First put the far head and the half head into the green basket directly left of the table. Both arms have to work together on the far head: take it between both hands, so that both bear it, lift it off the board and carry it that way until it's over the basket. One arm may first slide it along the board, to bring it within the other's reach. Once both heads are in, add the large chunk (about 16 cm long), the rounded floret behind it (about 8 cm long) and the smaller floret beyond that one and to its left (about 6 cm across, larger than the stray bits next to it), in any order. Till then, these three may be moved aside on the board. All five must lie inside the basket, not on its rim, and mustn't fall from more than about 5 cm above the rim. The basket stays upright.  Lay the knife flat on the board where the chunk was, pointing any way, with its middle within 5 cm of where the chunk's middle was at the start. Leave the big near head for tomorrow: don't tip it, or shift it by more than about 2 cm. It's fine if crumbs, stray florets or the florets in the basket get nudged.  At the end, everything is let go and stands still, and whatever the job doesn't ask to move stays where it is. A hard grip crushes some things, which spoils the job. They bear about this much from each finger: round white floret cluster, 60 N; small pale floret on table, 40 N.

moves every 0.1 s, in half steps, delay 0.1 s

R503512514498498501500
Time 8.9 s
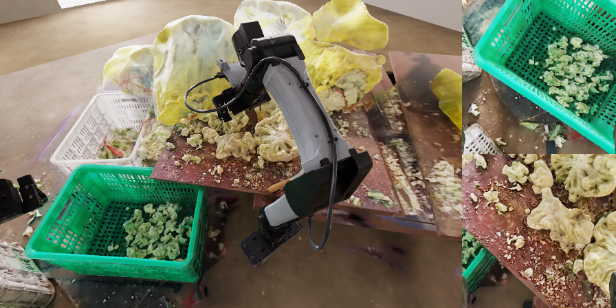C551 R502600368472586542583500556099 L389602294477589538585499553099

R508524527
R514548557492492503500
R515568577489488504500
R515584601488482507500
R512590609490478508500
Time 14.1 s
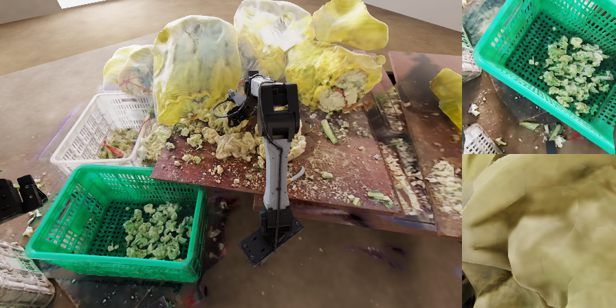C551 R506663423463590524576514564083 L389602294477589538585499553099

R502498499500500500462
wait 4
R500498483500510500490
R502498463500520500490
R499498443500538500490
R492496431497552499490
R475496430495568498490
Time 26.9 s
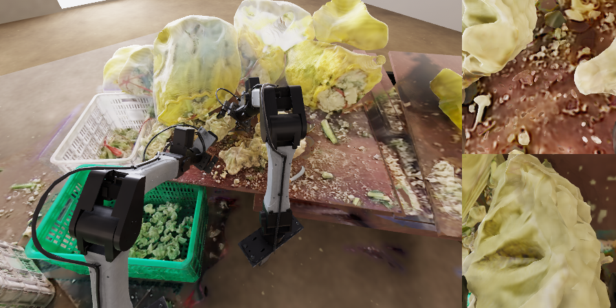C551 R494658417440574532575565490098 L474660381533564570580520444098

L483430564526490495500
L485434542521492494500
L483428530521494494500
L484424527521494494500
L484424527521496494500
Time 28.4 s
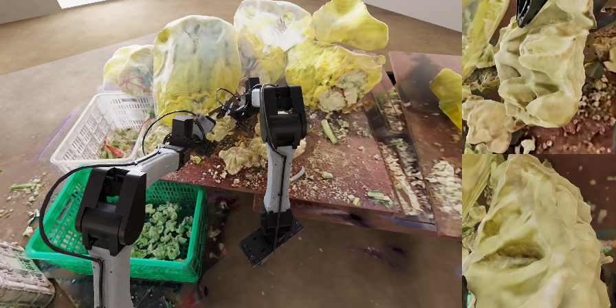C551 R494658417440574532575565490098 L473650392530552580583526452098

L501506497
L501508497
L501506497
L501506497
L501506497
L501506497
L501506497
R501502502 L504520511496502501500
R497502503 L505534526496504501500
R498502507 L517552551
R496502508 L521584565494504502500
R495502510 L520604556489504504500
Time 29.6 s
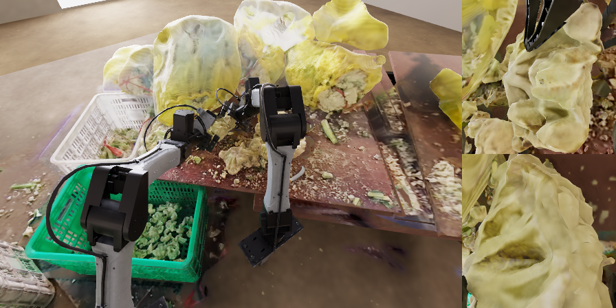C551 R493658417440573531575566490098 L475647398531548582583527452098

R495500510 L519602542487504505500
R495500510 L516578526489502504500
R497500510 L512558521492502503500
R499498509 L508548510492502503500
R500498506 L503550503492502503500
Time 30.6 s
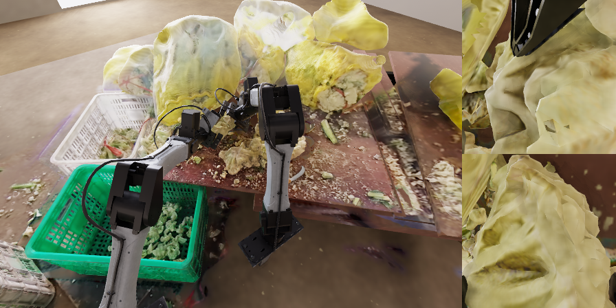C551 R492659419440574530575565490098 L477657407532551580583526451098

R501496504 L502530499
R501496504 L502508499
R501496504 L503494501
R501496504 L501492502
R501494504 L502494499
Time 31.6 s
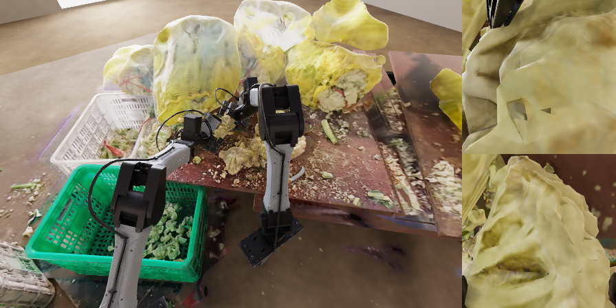C551 R493659419440574531575565490098 L478662406531553579583526450098

R499496503501500502460 L499496498500500500460
R501498502503500501460 L498496501500500500460
R499498503503498501460 L500494500500500500460
R501498502503498501460 L500494500500500500460
R499498503503498501460 L498496501500500500460
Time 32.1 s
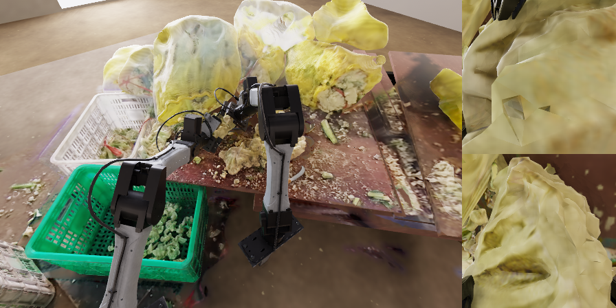C551 R492659419440574530575565490088 L477663406531553579583526450086

L500496500
L500496500
L500496500
L498496501
L500496500
L500496500
L498496501
L500496500
L500496500
L500496500
L500496500
L500496500
hold
R504486499 L503484497
R507476495 L506472494
R512462491 L511460490
R515448488 L514448486
R516432486 L516432486
R518416485 L518416485
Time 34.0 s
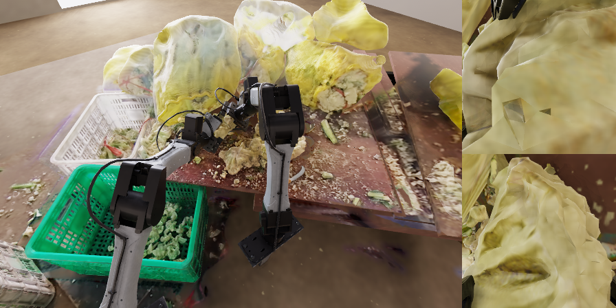C551 R493658418439574528575566489088 L478662405529556578583525451085

R514396484508502497490 L514398484508504497490
R510380486512502498490 L508382487512504498490
R490374474515502499490 L489378476514504497490
R472380459515502499490 L472386463515504499490
R454400444515502499490 L452404445514504497490
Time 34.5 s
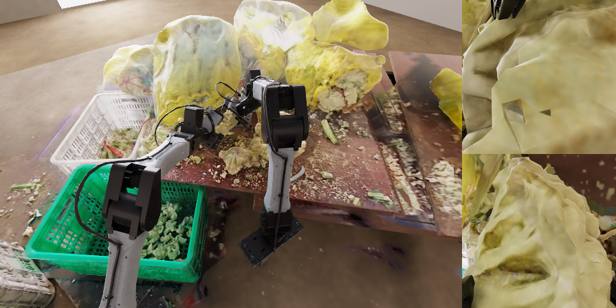C551 R494648413440575526575565487088 L479652400530558576583523450085

R443420436513504500490 L445422435512504498490
R438436433511504500490 L439436433512506498490
R435438438511506500490 L437438438514508497490
R430440440513504500490 L431438440516506496490
R425440440513504500490 L425438440516506496490
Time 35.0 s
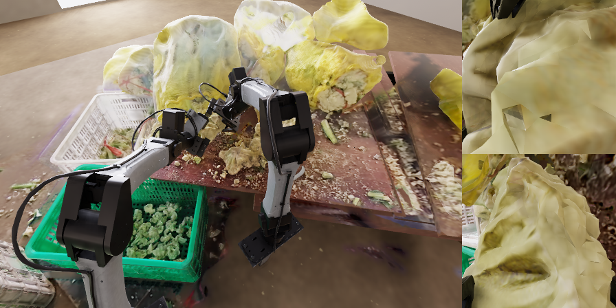C551 R480641398440577523577563488088 L466644384528561574585521451085

R418448438510504498490 L420444438513506495490
R414456438506502500490 L418450438511504494490
R410466435504502499490 L415458435508504493490
R410474433499500496490 L414464433505502492490
R412476432499500496490 L415466431505502490490
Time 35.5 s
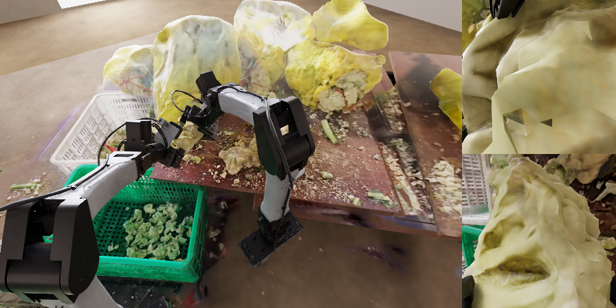C551 R460638383442579518579561490088 L447642368526563573587517455085

R410474433496500495490 L414464433505502490490
R406480434494500494490 L410466433504500488490
R405486432491500493490 L409472431502500487490
R410492426488500491490 L413476429502500487490
R413496425488500490490 L417478428501502485490
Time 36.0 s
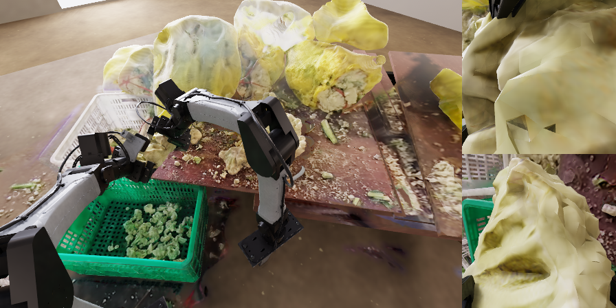C551 R438637368443582512582557493088 L425641353524566571591511459085

R415496424488500490490 L418478427501502485490
R417496424488500490490 L419478429500502483490
R420502425485500488490 L424484430500502483490
R424508425485500488490 L426488431500502483490
R428518430487500488490 L431498438503502484490
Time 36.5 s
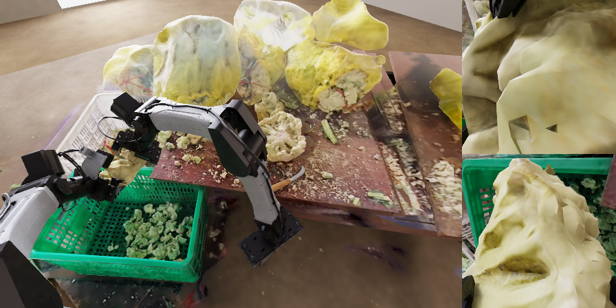C551 R416640353447585502585553494087 L405643336522571567594504465084

R434528437488502490490 L433506445503504484490
R446548450490504489490 L445526458505506485490
R455566459491506488490 L455544470507508485490
R468580469493506488490 L466560483510508486490
R475588477496506489490 L474568488512506485490
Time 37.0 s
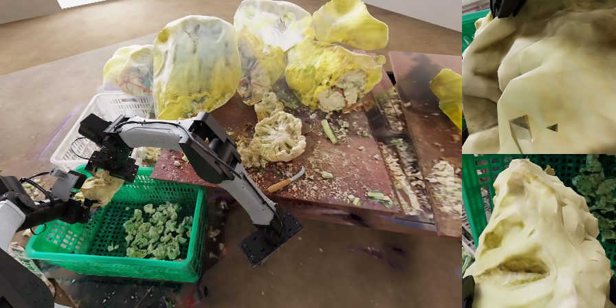C551 R400649340450586494586550494087 L389651323522575562595498469084

R486592486499506492490 L484574497515506488490
R492594495500506494490 L489576506517508489490
R498596501501506496490 L494576513520508491490
R497596503503506497490 L495576517521508493490
R499582504503506497490 L498562518521506493490
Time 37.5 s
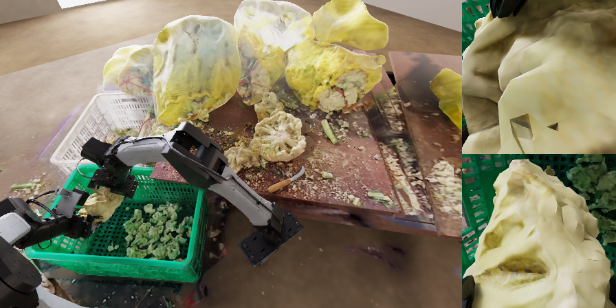C551 R396667336452587491588547493087 L385669319524576560595494470084

R501566504503506497490 L500548517521506494490
R503538508504506499490 L502520518521506494490
R507520508503506497490 L505500519521506494490
R511510507502506495514 L509490518521506493516
R513508506502506495512 L511490517520506491516
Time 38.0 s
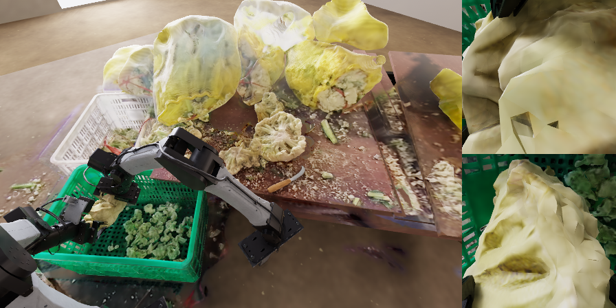C551 R394676336451587491587549493087 L384678319523576561595495470084

R516510503502506493511 L514490516517508489514
R515508499497506492500 L515498507511506490500
R516508498497506492500 L513504500505502490500
R514506497497506492500 L509510497501500491500
R514506497497504492500 L507512495497500492500
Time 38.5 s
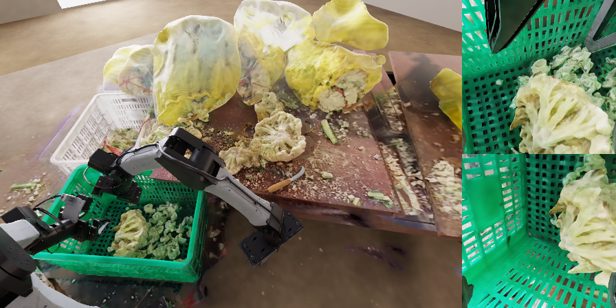C551 R394677337451587494587549494098 L384675321526569567594497466098

R512502498496504495500 L506514494496500495500
R508500497 L504510494
R504498499 L502504495
R499494498 L502504495
R497492499 L503504497
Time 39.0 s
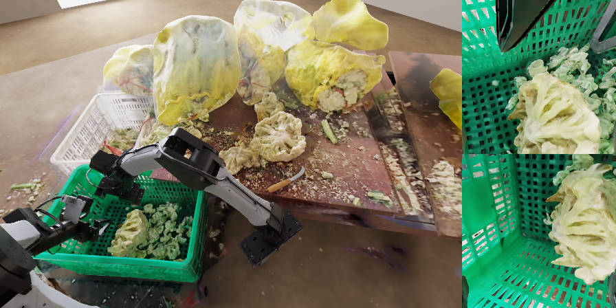C551 R396679336454589493589545491098 L385677321528569567594495466098

R496492499
R496492499
R496492499
R496492499
R496492499
R496492499
R496492499
R496492501
R505474502 L493488488
R514456503 L489474476
R522414503 L486438467
R526378501 L481400464
R534354513503500497500 L481356477505500507500
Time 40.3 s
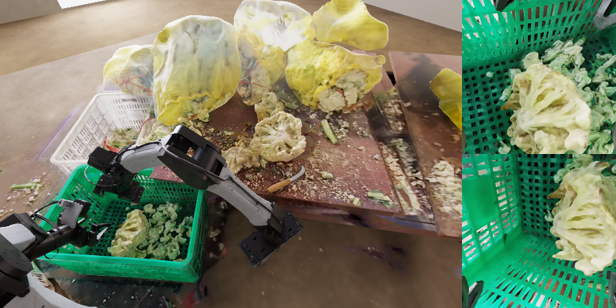C551 R398672336454588493589546491098 L384676316529570565594491467098

R538344522505500492500 L483332487505500507500
R577382553510502475500 L483342459501488504500
R622432577515504458500 L482364426496478501500
R661484599518508443500 L475396390491464499500
R674510609520508433500 L468414376490458502500
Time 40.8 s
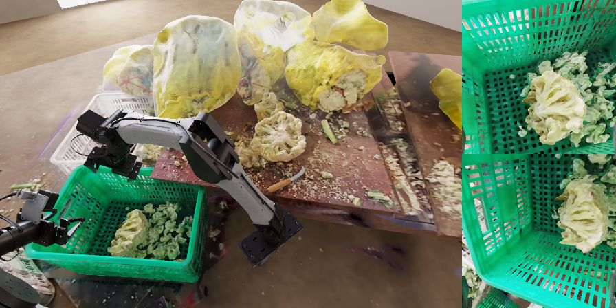C551 R406646345458591499590542490098 L378649309520570569597496476098

R672508610523506434500 L467428384489460504500
R664500607524504436500 L469436396489466506500
R664502607524504436500 L479448425492476507500
R667504608523504434500 L484456444494484506500
R665506610522502432500 L493464469496492508500
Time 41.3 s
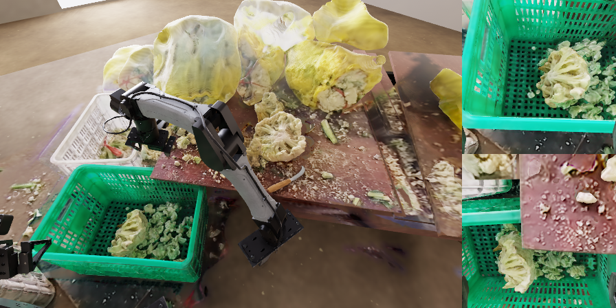C551 R435644369490599514598512484098 L371639288502574567600495501098

R665508610522502430500 L495470485498496507500
R664512611519502429500 L497472497501500508500
R664516611518504427500 L495472498502500510500
R662514612518504427500 L495470498502500510500
R662510612518504427500 L493470498502500510500
